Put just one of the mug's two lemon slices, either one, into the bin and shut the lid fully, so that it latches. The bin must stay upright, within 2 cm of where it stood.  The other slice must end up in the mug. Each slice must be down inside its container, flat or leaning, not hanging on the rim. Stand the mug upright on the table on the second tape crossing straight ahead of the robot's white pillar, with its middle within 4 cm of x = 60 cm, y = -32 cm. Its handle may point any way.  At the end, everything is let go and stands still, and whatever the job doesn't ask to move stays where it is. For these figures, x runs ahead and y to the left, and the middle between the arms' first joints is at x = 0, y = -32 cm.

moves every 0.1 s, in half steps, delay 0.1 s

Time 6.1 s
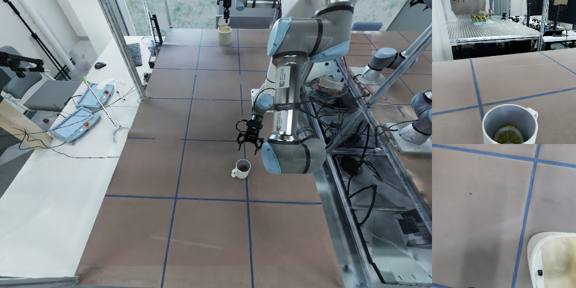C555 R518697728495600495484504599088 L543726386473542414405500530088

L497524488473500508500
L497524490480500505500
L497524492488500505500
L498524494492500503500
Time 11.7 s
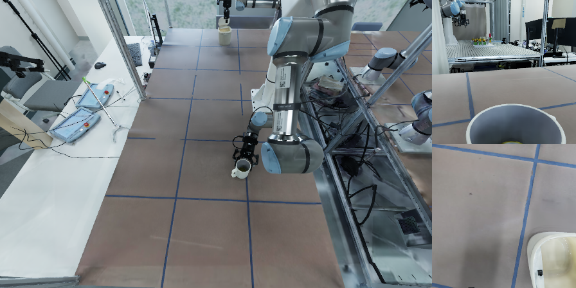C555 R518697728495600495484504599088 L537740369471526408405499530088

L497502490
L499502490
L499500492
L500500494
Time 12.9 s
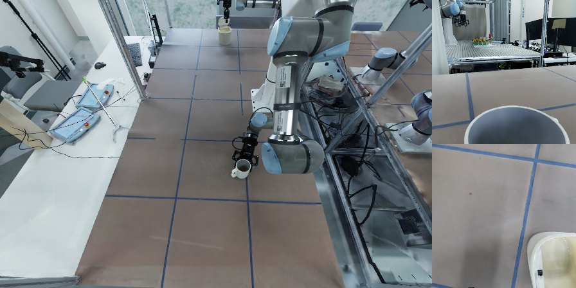C555 R518697728495600495484504599088 L537741367471526408405500530088

hold
hold
L500500500500500500479
L500502500500500500479
L500502500500500500479
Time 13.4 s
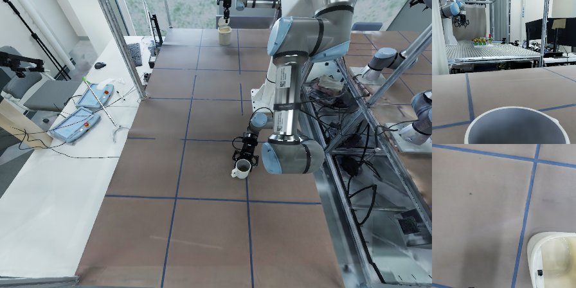C555 R518697728495600495484504599088 L537741367471526408405500530088

hold
L500502500500500500486
L500502500500500500486
R498496498500500504481 L500490500500500500486
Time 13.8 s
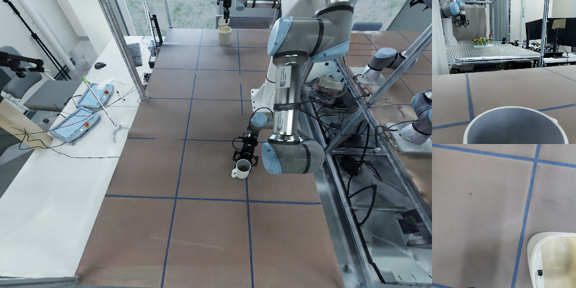C555 R518697728495600495484504599088 L537741367471526408405500530081

R498494494501500508481 L500478500
R495492492501500512481 L500466500
R495488490501500514490 L500454500
R495488488501500514495 L500450500
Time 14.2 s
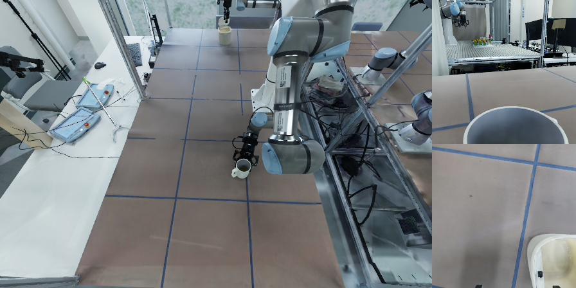C555 R518696727492600495484503599071 L537739367471526408405500530081

R495488488501500514500 L500448500
R495488488501500514500 L500448500
R495488490501500514500 L500454500
R493484486499500518480 L500466500
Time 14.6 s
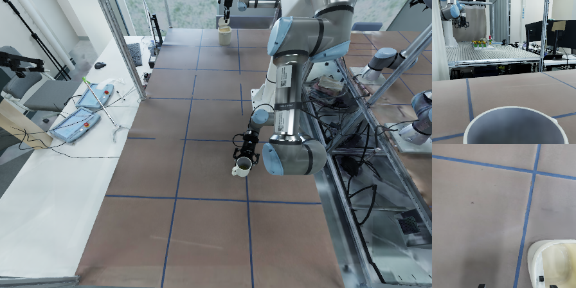C555 R517695726486599496484502599068 L537733367471526408405500530081

R491482483500500522480 L500476500
R491478481500500526480 L500486500
R491478481500500526490 L500492500
R491478481502500526476 L500494500
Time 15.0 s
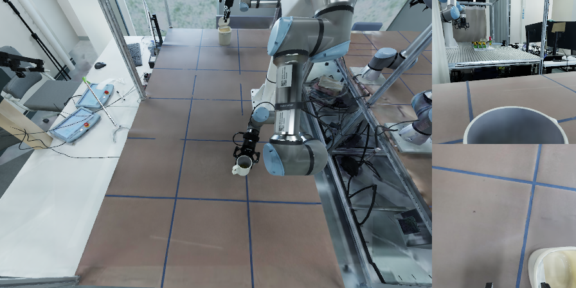C555 R516693724478597496484501599051 L537730367471526408405500530081

R493480482502500524481
R493482482502500522481
R493482484499500520481
R493484486499500518495
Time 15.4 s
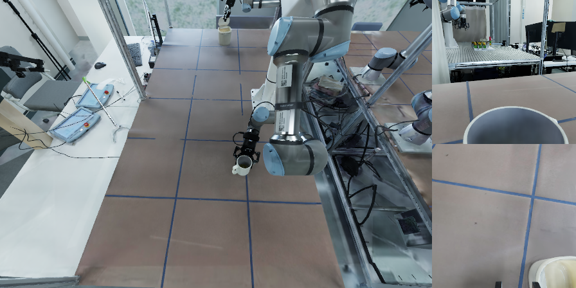C555 R515690722468595496484498599032 L537730367471526408405500530081

R495484486499500518500
R495488488501500514500
R495490490501500514481
R497490492501500512481
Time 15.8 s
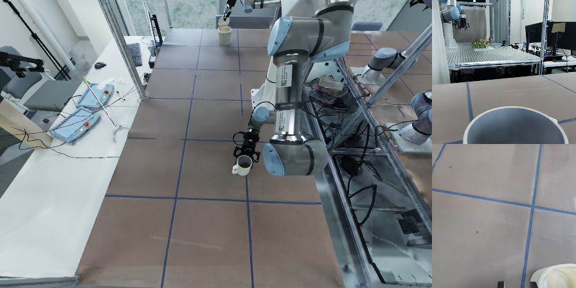C555 R514688721461592496484497599030 L537729367471526408405500530081

R495490492501500510481
R497492492501500510490
R497492492501500510495
R497492492501500508500
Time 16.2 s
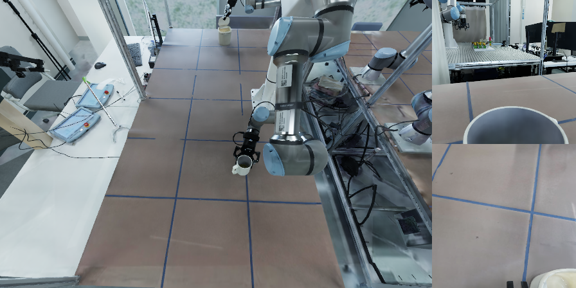C555 R514687720457590497484496599011 L537729367471526408405500530081

R497492492501500508500
R498492494501500508500
R498494494501500508500
R498494494501500508500
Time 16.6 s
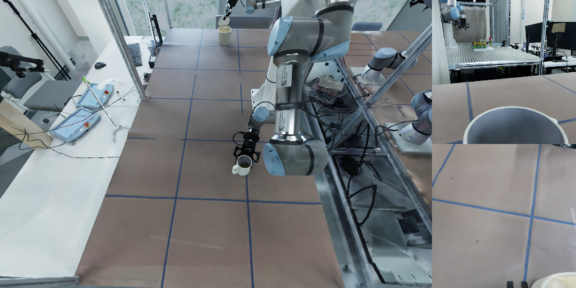C555 R514686719454589497484495599011 L537729367471526408405500530081

R498494494501500508500
R498494494501500508500
R498494494499500508500
R498494494499500508500
